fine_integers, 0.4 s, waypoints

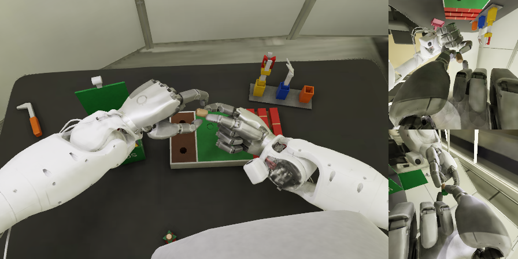R 489 29 209, 6 92 39, -68 -25 69, 13, tips -46 -80 194, -43 -99 194, -28 -73 100, -8 -77 94, 10 -85 84. L 493 46 216, 20 -79 -57, 74 -26 62, 28, tips -50 74 194, -48 110 192, -28 77 99, -7 79 94, 11 86 83. Camera 174 71 766, 45 -2 -89, -4 -100 0
48899,2915,20874,-4671,13710,20278,1315,-4554,-8005,19373,-4302,-9922,19375,-2830,-7334,9966,-828,-7716,9404,1023,-8452,8390,49284,4589,21627,19476,10082,-2614,2790,-4979,7402,19428,-4777,11037,19221,-2819,7667,9919,-748,7920,9390,1111,8550,8342

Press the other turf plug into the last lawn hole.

48894,2919,20868,-4684,13724,20274,0,-4554,-8004,19373,-4301,-9920,19374,-2830,-7334,9966,-828,-7716,9404,1018,-8459,8385,48987,5457,22262,19470,10079,-2625,3317,-5031,7303,19461,-4777,11037,19221,-2819,7667,9920,-748,7920,9391,1111,8551,8342
